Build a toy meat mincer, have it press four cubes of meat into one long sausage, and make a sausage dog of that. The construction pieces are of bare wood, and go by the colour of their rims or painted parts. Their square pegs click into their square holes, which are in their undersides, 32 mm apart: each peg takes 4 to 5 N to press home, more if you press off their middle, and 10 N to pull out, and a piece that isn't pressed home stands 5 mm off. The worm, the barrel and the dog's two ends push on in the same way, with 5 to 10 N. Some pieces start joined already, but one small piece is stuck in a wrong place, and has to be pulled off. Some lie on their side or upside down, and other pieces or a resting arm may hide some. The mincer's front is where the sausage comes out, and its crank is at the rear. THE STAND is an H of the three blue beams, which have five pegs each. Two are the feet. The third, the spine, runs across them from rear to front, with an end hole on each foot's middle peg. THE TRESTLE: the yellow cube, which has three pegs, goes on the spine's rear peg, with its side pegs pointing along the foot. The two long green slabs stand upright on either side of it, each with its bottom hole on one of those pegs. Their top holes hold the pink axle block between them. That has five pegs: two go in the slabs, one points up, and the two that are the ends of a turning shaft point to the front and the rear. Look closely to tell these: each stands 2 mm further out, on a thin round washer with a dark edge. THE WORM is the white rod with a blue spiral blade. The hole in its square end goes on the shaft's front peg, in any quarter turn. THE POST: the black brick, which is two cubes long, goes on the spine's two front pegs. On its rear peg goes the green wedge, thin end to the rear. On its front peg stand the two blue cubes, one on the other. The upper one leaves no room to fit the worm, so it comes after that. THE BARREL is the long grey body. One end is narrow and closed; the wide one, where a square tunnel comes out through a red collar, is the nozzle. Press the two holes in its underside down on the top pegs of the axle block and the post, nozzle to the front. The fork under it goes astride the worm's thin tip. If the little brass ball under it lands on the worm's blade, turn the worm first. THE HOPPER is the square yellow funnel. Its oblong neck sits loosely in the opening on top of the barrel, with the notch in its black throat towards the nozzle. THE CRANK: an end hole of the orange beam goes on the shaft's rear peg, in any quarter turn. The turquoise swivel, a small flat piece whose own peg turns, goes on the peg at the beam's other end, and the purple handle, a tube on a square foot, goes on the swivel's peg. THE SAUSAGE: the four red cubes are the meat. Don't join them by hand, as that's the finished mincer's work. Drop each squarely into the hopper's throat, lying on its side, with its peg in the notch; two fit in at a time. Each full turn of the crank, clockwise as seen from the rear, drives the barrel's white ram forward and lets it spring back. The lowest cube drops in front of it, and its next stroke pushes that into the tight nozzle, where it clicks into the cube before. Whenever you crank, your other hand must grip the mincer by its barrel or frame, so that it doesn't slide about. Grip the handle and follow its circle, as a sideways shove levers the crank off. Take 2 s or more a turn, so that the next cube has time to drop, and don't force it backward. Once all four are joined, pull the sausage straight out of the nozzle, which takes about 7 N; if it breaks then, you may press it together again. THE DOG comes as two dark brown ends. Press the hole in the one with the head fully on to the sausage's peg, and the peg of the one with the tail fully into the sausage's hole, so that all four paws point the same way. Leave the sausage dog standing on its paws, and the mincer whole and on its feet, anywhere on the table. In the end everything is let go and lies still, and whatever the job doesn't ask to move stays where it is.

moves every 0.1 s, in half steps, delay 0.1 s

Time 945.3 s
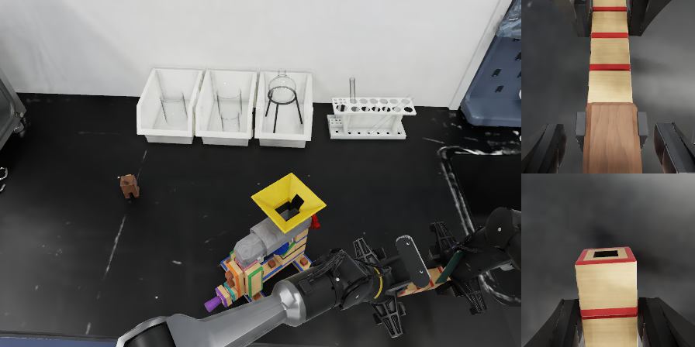C551 R586673328484598512526516405031 L561665319557577528525517405055

R510496506 L469454485504500500500
R510498506 L465444484504500498500
R513496511 L476432495506498492500
R517494517 L486426511509496488500
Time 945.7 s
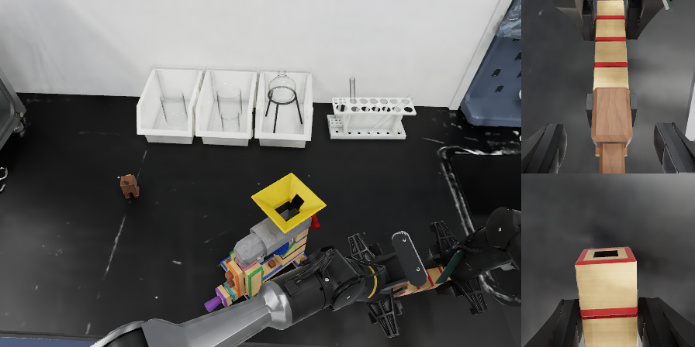C551 R586672328484598513526517405031 L557655317559574531525519405055

R517494519 L493442518507494488500
R521496525504498496490 L501438528509494484500
R523496529504498496490 L510426536513494477500
R528494535504496496490 L516412543515492473500
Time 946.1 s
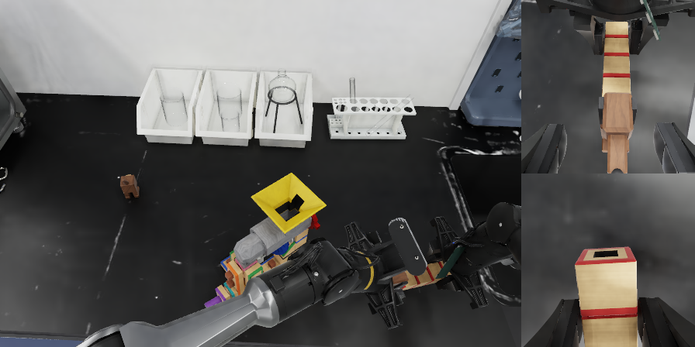C551 R586671330484598514526518405031 L557646319563569535529521407055

R525494529504496496490 L514424535513494477500
R523494525504490494490 L512424535513494477500
R523492523506486492490 L510420538515494475500
R523488525508482490490 L510408542517492471500
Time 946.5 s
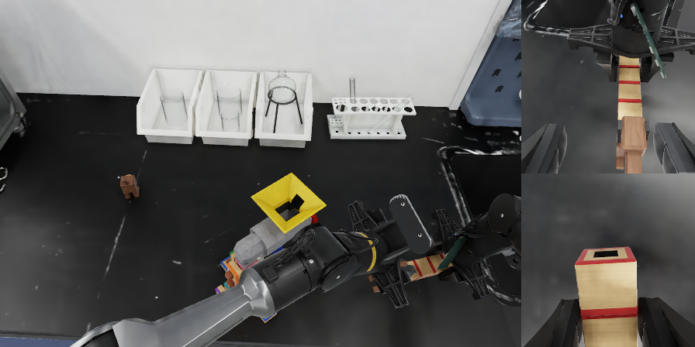C551 R588670334484598515530519407031 L559636325570559541534523409055

R523490521508484492490 L508420536515494475500
R523490517508480490490 L506416536515494473500
R521490515507476488490 L502410538515492473500
R521488515509472486490 L502400540517492469500
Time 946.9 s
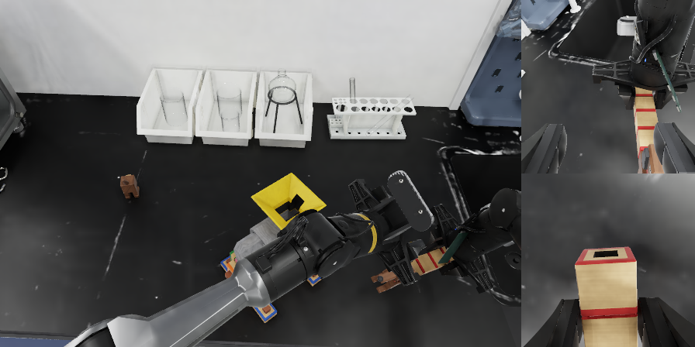C551 R588669336484597516540521411031 L560625330574548547540525412055

R519490513507478488490 L502416534515494473500
R519490513507476488490 L500418534515494473500
R519488513509474486490 L496412536515494471500
R519486515509470486490 L494404538517492469500
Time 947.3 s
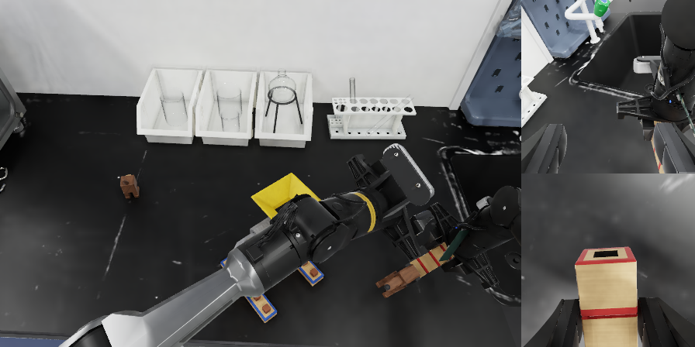C551 R589668337485597517552522417031 L560612335578535552546526415055

R519488513509476488490 L496422532515494473500
R519486515509476486490 L494424532515494473500
R519488513509474486490 L490420537517492471500
R519486515511470483490 L486410539519492469500
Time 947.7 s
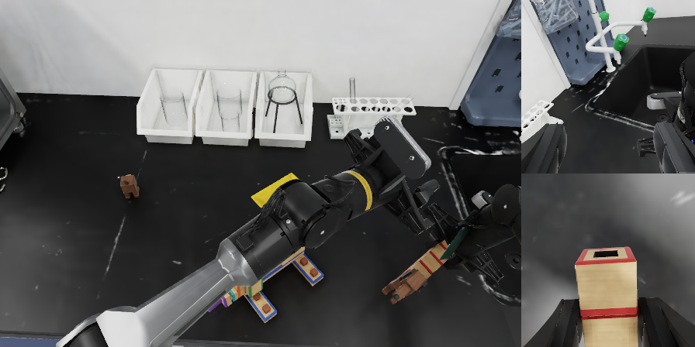C551 R589667338486597518563523426031 L558601340579521557552525418055

R517486513509476486490 L488428533515494475500
R517486515509476486490 L483430531515494475500
R517484515511472485490 L480426533517492473500
R517484515511468483490 L474414537519490469500
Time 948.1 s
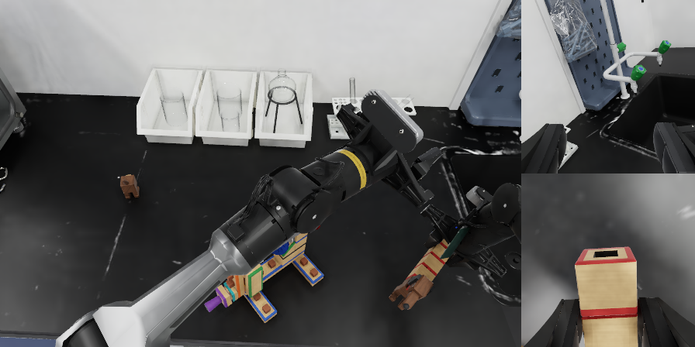C551 R589666338487597518573522436031 L556590344579508561557524422055

R517484513509476486490 L479432529515492475500
R517484515511476485490 L473432529515492475500
R517484515511474483490 L465430532517492473500
R517484515511468483490 L458422536519490469500
